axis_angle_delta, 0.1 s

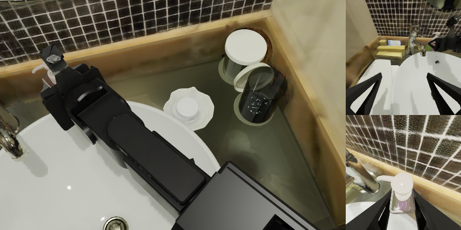R 695 60 99, 83 35 -43, 38 -92 0, 43. L 442 241 160, 93 2 -36, 2 -100 0, 99. Camera 315 -12 622, 42 -16 -89, -36 -93 0

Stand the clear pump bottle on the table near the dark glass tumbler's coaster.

right position: 0.3 -0.9 3.7; rotation: -0.33 -0.94 0.01 1.1; gripper: 3.4
